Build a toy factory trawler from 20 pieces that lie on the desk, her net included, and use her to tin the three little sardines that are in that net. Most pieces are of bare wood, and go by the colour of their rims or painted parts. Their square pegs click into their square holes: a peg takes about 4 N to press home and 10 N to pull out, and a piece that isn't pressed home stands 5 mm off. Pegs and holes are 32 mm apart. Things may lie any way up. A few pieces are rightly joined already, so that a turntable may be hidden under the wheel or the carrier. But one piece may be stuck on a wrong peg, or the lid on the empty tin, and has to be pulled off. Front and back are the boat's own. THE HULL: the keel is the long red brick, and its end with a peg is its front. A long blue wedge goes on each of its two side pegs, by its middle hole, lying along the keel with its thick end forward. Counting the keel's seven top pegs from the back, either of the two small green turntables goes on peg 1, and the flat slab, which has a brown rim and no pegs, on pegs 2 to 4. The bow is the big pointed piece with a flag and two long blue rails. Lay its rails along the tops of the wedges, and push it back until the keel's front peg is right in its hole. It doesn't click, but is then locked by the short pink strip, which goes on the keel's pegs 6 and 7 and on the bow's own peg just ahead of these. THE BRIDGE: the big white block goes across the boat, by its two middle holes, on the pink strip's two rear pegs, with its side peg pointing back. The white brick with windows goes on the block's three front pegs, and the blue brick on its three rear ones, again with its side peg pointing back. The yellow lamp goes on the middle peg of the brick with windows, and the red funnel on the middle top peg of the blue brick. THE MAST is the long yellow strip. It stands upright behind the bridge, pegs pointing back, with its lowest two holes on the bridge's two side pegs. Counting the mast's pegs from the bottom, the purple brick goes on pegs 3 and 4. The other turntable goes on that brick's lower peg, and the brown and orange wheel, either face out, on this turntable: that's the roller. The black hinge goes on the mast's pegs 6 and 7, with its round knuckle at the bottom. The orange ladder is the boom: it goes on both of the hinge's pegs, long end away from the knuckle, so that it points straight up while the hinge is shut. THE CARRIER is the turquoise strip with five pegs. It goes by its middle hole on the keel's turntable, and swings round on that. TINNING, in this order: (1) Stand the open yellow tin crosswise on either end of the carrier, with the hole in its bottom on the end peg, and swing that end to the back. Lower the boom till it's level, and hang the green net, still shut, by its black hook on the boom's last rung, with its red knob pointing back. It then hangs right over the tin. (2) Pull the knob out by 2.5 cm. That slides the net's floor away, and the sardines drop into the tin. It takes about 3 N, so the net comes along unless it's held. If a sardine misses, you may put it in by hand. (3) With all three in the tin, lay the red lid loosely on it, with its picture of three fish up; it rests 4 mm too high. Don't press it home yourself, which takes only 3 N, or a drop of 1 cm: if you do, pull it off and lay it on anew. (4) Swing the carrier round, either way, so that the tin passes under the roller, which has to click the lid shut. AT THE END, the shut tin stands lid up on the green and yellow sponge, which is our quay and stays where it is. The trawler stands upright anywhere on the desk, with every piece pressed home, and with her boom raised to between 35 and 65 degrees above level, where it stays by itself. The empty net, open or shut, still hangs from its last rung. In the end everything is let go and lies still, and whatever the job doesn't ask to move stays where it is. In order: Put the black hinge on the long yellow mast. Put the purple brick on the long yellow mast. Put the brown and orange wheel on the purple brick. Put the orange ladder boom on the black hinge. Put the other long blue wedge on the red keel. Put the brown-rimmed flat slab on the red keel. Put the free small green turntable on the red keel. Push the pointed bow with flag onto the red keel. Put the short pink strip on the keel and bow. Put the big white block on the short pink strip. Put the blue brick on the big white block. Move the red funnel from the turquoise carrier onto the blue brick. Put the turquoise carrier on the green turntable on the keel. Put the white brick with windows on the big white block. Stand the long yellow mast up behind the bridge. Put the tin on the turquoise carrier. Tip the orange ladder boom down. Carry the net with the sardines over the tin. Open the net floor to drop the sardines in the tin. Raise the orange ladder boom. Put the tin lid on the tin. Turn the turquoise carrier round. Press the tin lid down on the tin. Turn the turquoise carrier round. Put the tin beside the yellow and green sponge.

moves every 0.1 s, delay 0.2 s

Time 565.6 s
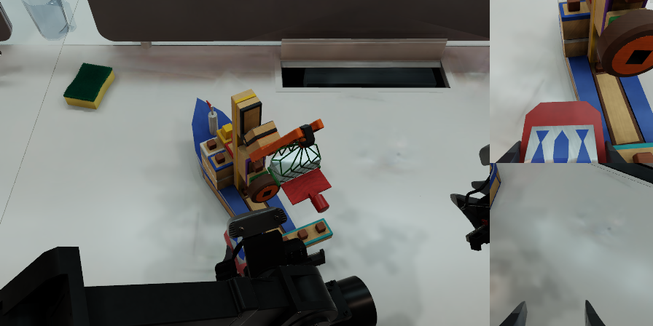C556 R575633329462565566586499551038 L499653320470551581594503533053

L499494502
L499494502
L499494502
L499494502
L499494502
L499495502
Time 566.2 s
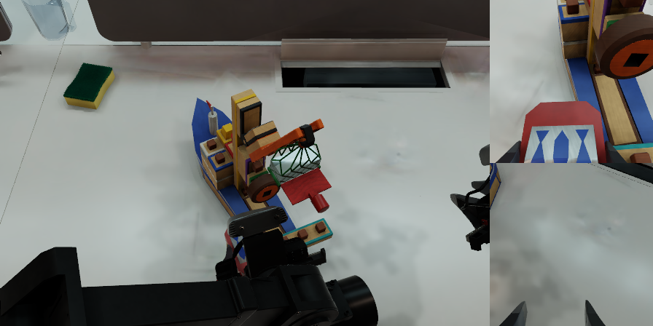C556 R575633329462565566586499551038 L499652320470551581594503533053

L500498501
hold
hold
hold
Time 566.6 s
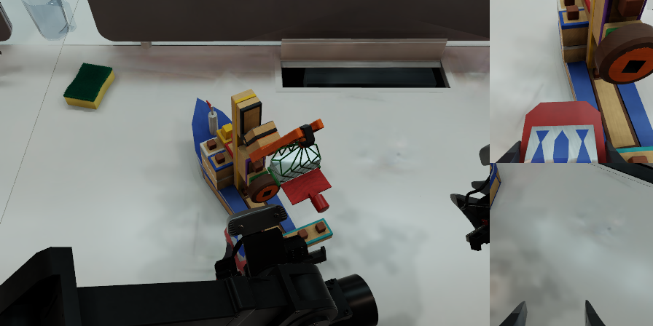C556 R575633329462565566586499551038 L499651321470550581594502533053

L499500500500499500490
L499501500499497501490
L498503499498496502490
L497506498497495502490
L497506498497497501490
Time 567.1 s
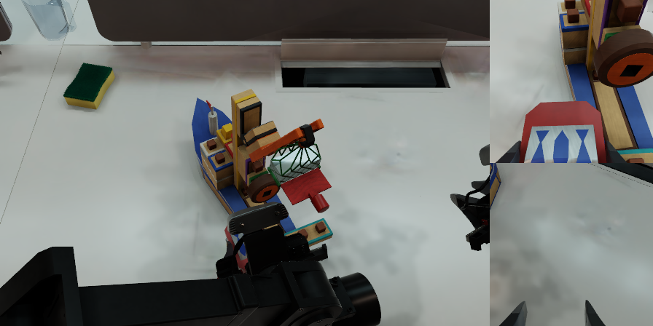C556 R575633329462565566586499551038 L499651321469550581594502535053

L498506498497498500490
L499505499
L499504499499500500490
L500504499
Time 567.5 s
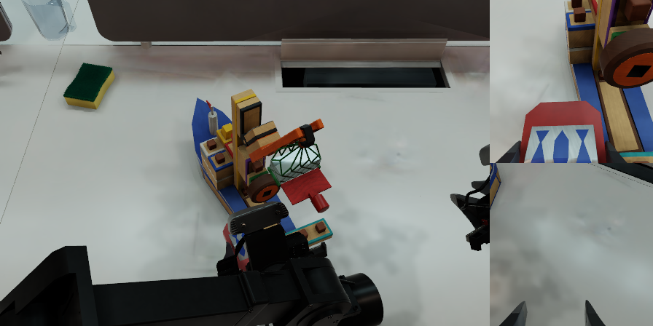C556 R575633329462565566586499551038 L498651321466550579593504538053

L500504499
L500503499
L500503499
L500503499
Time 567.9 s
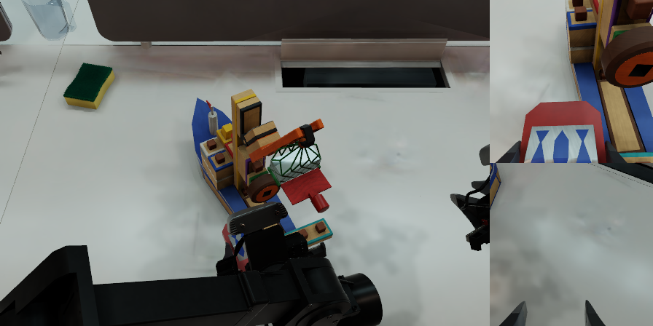C556 R575633329462565566586499551038 L498651321466550579593504538053

L500503499
L500503499
L500502499
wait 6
L500502499499500501490
L500503499498500501490
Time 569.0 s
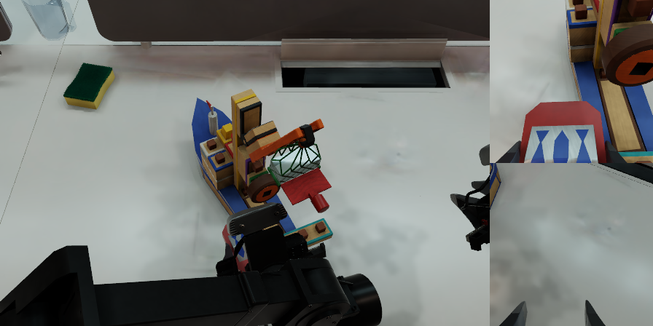C556 R575633329462565566586499551038 L498652321466550579593503538053

L500504499
L500505500
L500505500
L500506500
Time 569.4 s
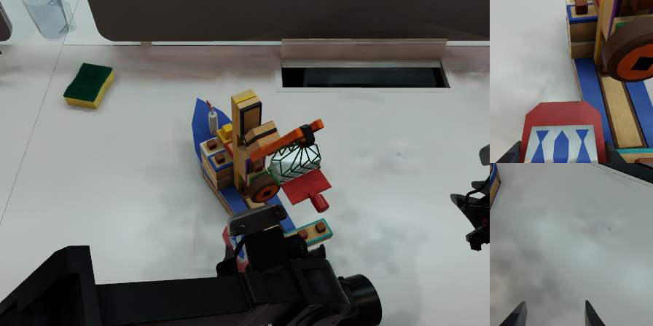C556 R575633329462565566586499551038 L498653320465551578593505538053

L500506500
L500505501
L500503501
L500503501
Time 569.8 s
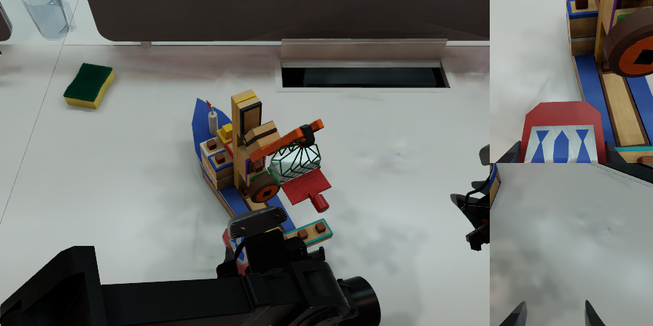C556 R575633329462565566586499551038 L498654320465552578593505538053

L500503500
L499502500
hold
hold
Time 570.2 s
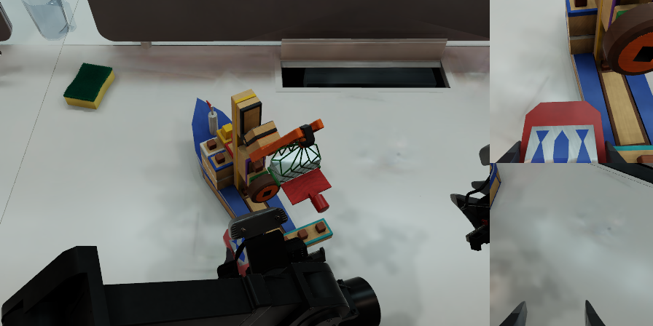C556 R575633329462565566586499551038 L498655320466552578593505538053

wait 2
L500501501500500500521
L500501501500500500521
L500500501500500500518
hold
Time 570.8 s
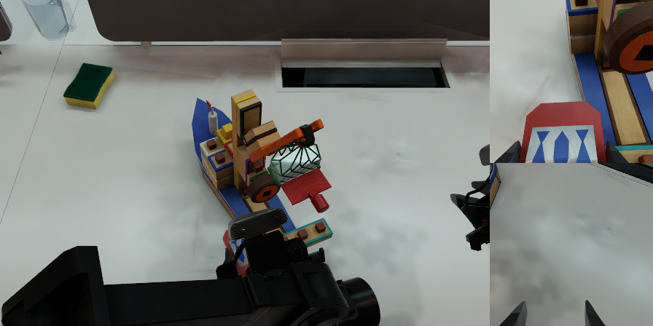C556 R575633329462565566586499551038 L498655320466552578593505538070

hold
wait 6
R497501501500498499500 L503496494
R494502502500495499500 L505492489
R487505503499490498461 L506487477
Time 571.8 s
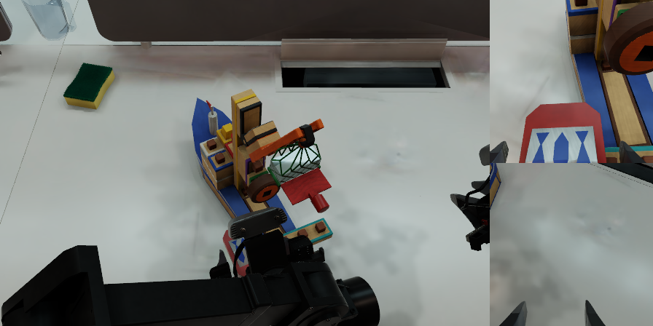C556 R574633329461565566586499551038 L498654320465552578593505538073

R482507505499487497461 L504483470499501500500
R487504503500490498475 L501489478
R488503503500490498494 L488490481499502500500
R485503504499488498500 L477487481499503500500
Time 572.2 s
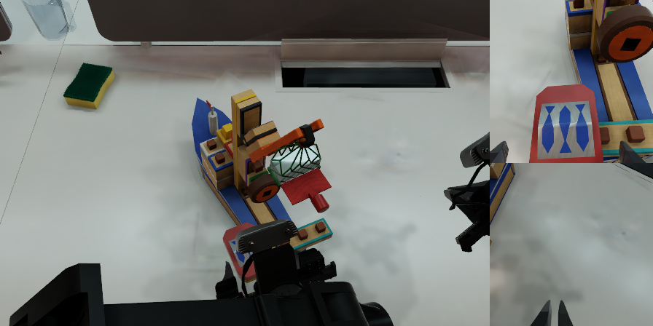C556 R570636331456567559579498561000 L501650312467552579593506535073

R481506505499486498500 L475483476499505499500
R480507504499486498500 L473485479499507499500
R480506504499486497500 L469488483498508499500
R480506504499486497500 L468488486498508499500
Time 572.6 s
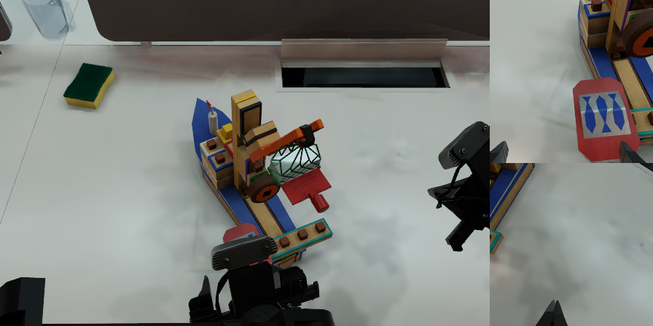C556 R565638332451570552570496571000 L492645305471552580595506531073

R481507504498486497500 L468489490498509499500
R482508504498486497500 L466491493498510500500
R482508504498486497500 L466491495498511500500
R481509504499486497500 L466492497498511500500
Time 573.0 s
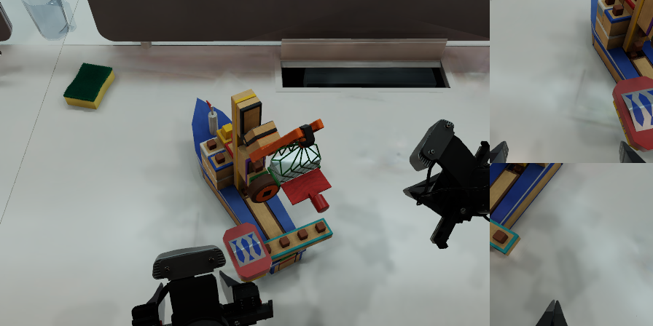C556 R557641334444573540554496584000 L477639301481554582598505519073

R481509503499486497500 L466493500498512500500
R481509503498486497500 L466494502498512501500
R481510504498486496500 L467495504497512501500
R481511503498486496500 L468495506497512502500
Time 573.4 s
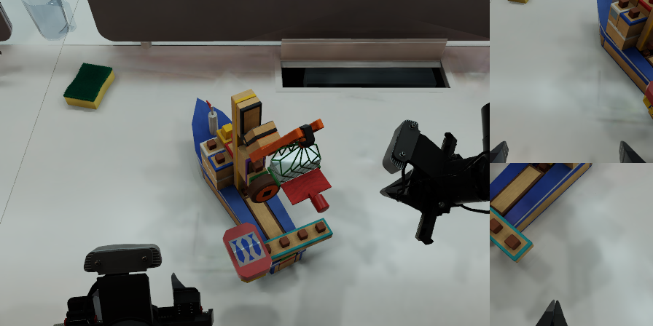C556 R550644336441575530540496591000 L464636301492556583600504507073

R481511503498487496500 L468495506498513502500
R488507501499492498500 L483498504499510502500
R487508501499491498500 L484498506499511502500
R483511503498489498500 L477499509498512500500
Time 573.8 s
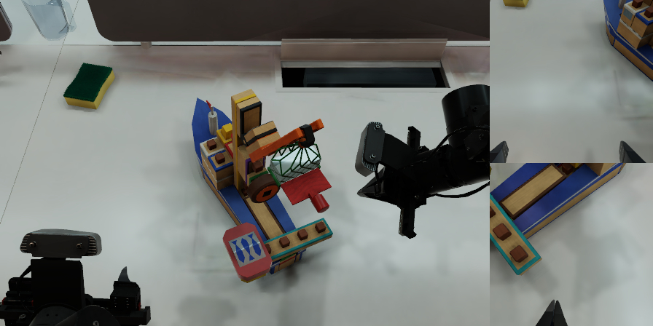C556 R543648338440578518524496597000 L451634303502557582600504495073

R478514503498486497500 L471495511498514500500
R478516502498487497500 L475496514498517501500
R477518502498488497500 L477496516499519501500
R477519501498488497500 L480495517500520500500
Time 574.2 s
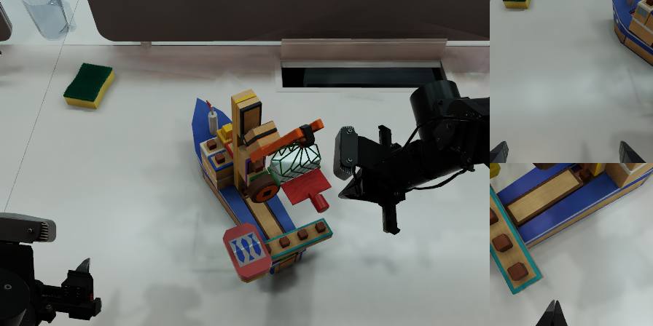C556 R536653339441580508510497599000 L438633307509560579599503486073

R481519501499492498500 L484494521500521500500
R484519501500496498500 L484493525501520499500
R486519503 L482493527502519499500
R489516502 L487492528504517500500
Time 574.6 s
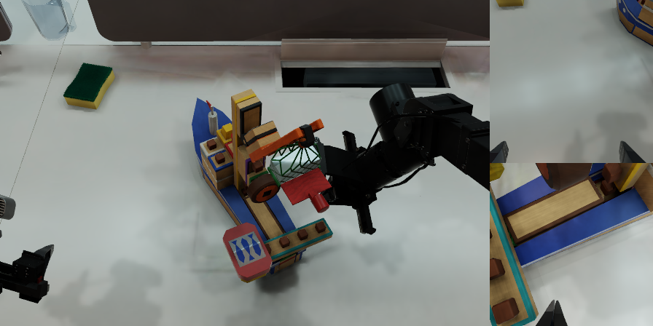C556 R527660340443582499497498600000 L426634314522565572595502469073

R494511501 L493492526505515500500
R497507500 L496492523505511500500
R497505499 L496492520505509499500
R497505499 L498493516505507499500
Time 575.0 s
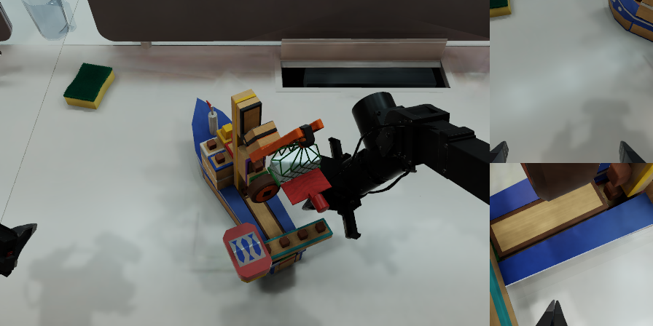C556 R524665341444583500496498600000 L420635323533566568590501456073

R499503499 L501494514504506499500
R500502498 L503494513504505499500
R501501497 L503494512503504498500
R501500497498501501500 L504495511503504498500
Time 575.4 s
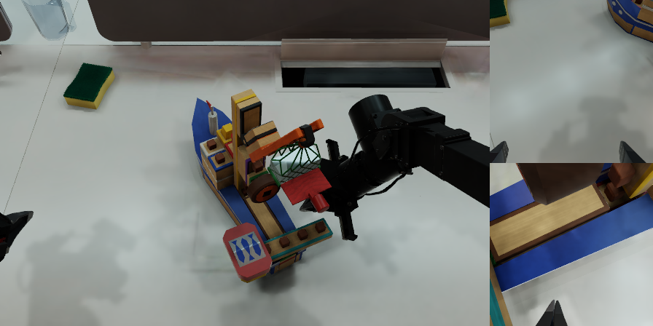C556 R524666341444583500496498600000 L419635327535565567588502452073

R501499498 L504495511503504498500
R500498499 L504494509504503499500
R499498498 L505495505503502498500
R499498498 L505496502501502498500
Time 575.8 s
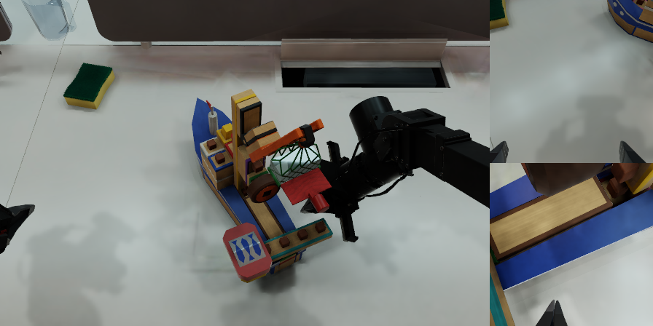C556 R524666341444583499497498600000 L418635330537566566587502450073

R499498498 L504497501
R499498498 L504497501
R499498498 L504496502
R500498498 L503496502
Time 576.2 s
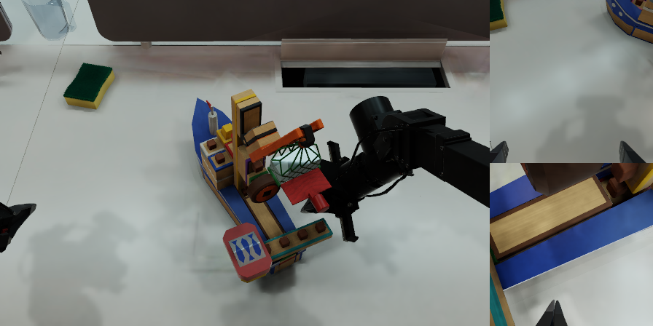C556 R524666341444583499497499600000 L419635330537566566586501450073

L503496502
L503496502
L503496502
L503496502
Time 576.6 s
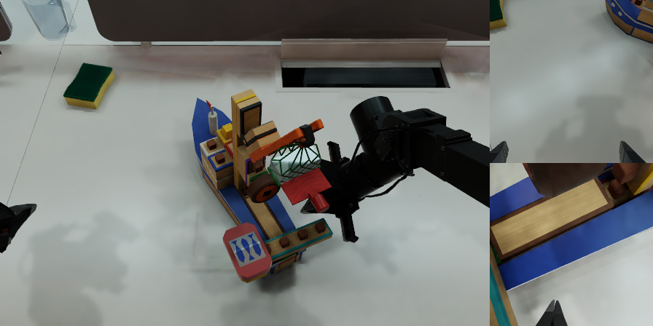C556 R524666340443582499497499600000 L419635330537566565586501449073

L503496502
L502497502
L501498502
L501498501
hold
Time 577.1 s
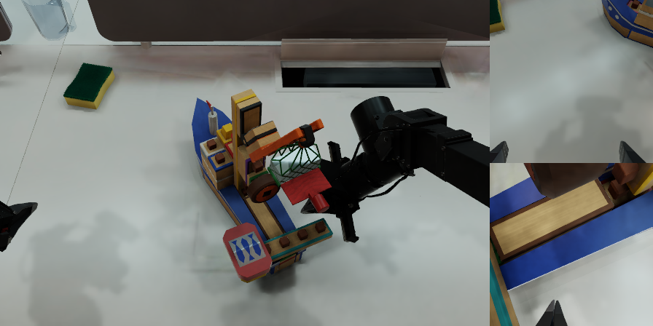C556 R524666340443582499497499600000 L419635330539565566586501448073

hold
R501501499500502500500
R503501499500505501500
R504500500500508501500
R504499500501509501500
R507499496501509500500
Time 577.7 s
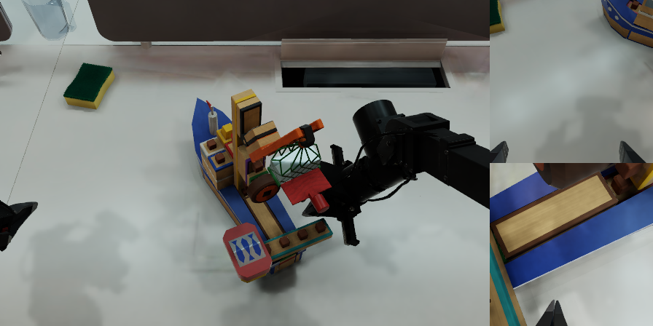C556 R525666339443582501502501600000 L420634330539564566586501448073

R511500494501509500500
R514501488501509499500
R515502484501509499500
R512501480501508499500
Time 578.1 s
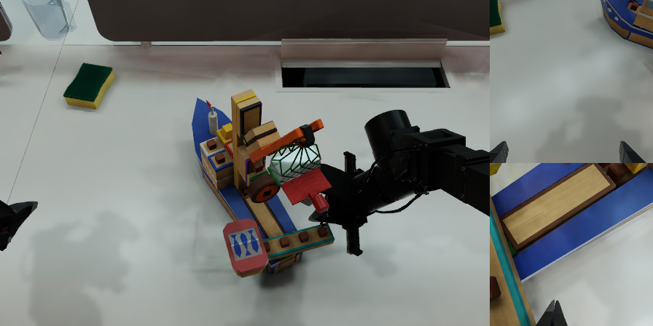C556 R528666335442581507513501599000 L420634330539564566586501448073

R510502479501507499500
R506502478501506499500
R503502478501505498500
R497501478
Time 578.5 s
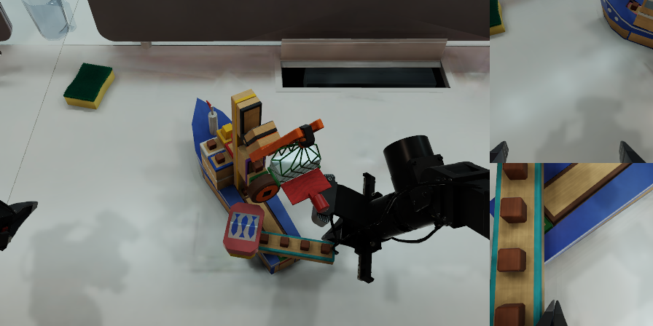C556 R532666325443581512521501598000 L420634330539564566586501448073

R494501478501500499500
R490502478
R487502479501498499500
R482501482501497499500
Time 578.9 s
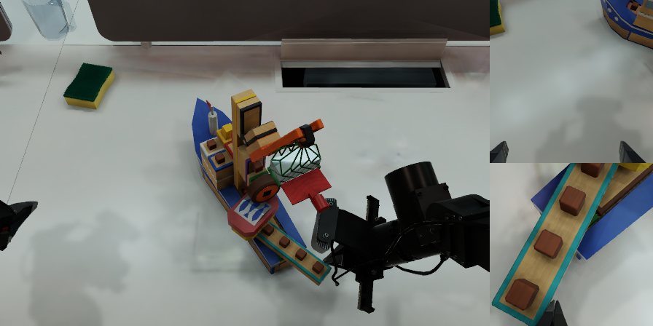C556 R530666316443581513522500597000 L420634330539564566586501448073

R478501481500497500500
R477501485
R481501493
R485501498
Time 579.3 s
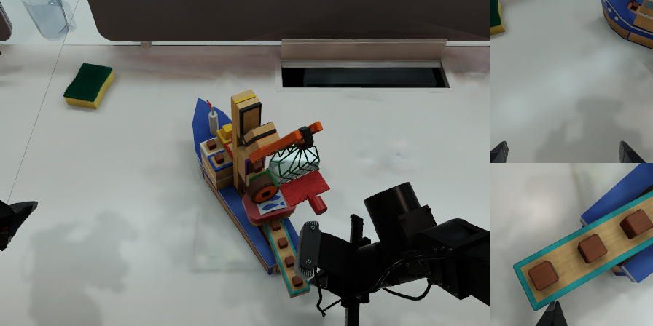C556 R523666308443582510518500598000 L420634330539564566586501448073

R487501500
R489501502
R491501503
R494501503
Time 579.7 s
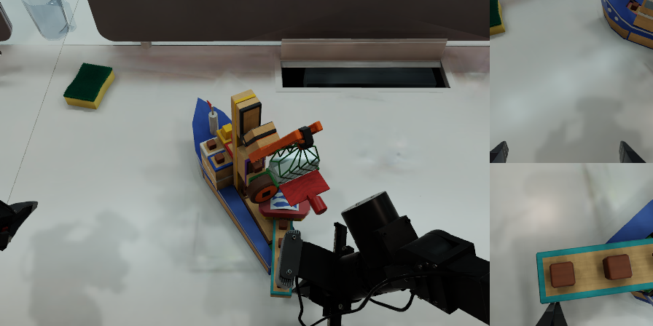C556 R518666305443582510518500598000 L420634330539564566586501448073

R496500505
R498500505
R500499505501498500500
R502498505502497500500
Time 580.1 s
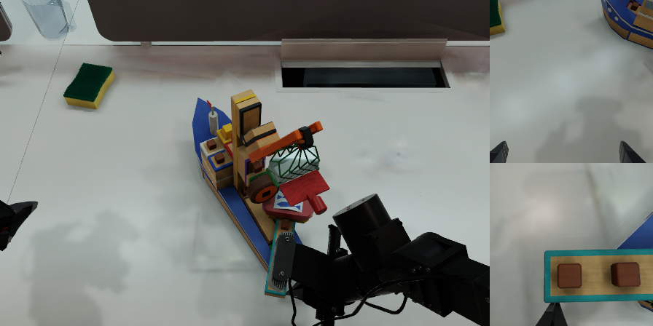C556 R516666305443582510519501598000 L420634330539564566586501448073

R503498504501495500500
R504499502501494499500
R503499502501495499500
R503499502501495499500
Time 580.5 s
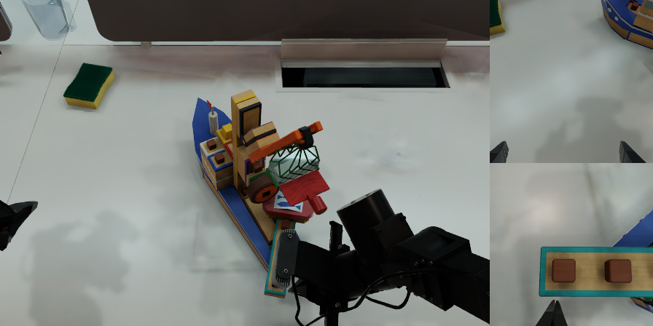C556 R517665306443582508514500599000 L420634330539564566586501448073

R502500502501497500500
hold
hold
hold
